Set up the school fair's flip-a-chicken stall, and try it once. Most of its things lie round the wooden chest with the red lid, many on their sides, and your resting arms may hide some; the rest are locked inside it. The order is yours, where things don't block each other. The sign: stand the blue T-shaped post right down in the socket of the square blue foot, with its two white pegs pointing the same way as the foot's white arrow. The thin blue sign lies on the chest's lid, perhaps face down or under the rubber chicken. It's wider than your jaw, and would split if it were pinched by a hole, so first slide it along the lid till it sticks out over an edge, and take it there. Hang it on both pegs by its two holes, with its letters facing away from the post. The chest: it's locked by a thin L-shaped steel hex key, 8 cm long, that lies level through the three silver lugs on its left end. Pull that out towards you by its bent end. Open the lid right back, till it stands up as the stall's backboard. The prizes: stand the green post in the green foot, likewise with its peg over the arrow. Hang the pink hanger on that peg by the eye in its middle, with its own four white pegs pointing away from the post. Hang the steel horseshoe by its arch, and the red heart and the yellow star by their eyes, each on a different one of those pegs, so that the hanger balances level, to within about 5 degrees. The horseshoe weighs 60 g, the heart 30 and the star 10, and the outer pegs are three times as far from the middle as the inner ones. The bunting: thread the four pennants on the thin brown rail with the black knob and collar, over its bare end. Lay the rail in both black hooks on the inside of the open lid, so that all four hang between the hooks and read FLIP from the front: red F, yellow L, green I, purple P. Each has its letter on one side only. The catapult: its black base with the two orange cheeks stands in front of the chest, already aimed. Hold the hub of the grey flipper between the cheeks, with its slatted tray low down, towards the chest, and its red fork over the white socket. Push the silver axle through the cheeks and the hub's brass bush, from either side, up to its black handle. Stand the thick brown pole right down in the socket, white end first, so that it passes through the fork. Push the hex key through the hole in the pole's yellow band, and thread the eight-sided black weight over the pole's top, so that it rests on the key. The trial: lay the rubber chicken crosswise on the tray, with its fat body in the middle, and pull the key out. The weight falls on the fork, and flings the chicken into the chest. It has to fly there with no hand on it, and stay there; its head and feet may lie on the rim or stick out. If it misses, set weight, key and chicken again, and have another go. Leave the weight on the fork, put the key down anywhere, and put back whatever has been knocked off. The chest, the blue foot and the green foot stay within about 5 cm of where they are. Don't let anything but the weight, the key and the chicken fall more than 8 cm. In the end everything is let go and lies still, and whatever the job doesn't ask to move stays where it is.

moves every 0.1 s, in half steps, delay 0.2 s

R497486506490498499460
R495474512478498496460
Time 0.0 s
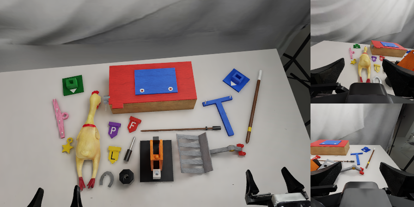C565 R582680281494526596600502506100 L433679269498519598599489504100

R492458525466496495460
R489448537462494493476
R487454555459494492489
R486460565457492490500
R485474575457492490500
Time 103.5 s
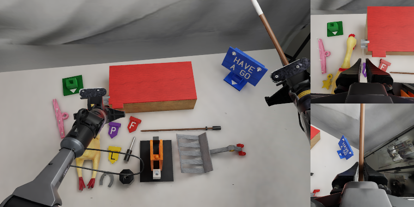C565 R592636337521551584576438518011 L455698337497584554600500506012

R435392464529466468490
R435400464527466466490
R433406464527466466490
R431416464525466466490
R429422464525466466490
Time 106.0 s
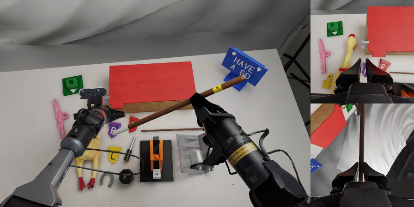C565 R520617307453525584441420490011 L455698337497584554600500506012

R459542462516480457490
R463540463516480457490
R467538461518482457490
R469540461518482457490
R473540464520482458490
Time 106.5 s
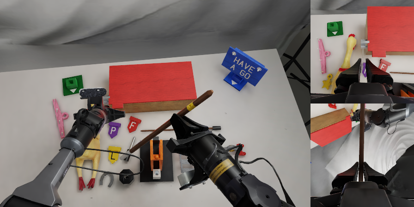C565 R511626299447531579424442471011 L455698337497584554600500506012

R477538464520482456490
R481536464522484456490
R485536465524484458490
R489534467524484458490
R493532467526484458490
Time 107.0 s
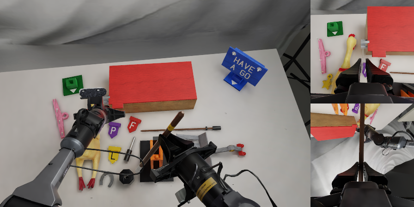C565 R505634290445536575417470453011 L455698337497584554600500506012

R496534476521490466490
R497534484516494473490
R501530492512498481490
R502522496509498487490
R502516500505500490490
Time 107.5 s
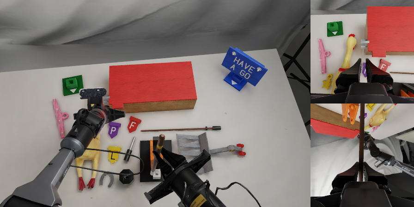C565 R502641285445538574418494443011 L455698337497584554600500506012

R502514500503502494490
R502516500
R502518500
R500516500
R500510500
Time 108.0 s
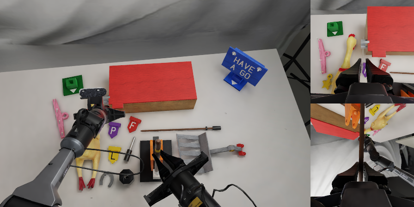C565 R502645285446539575418498442011 L455698337497584554600500506012

R500504500
hold
hold
hold
R500504500502504498490
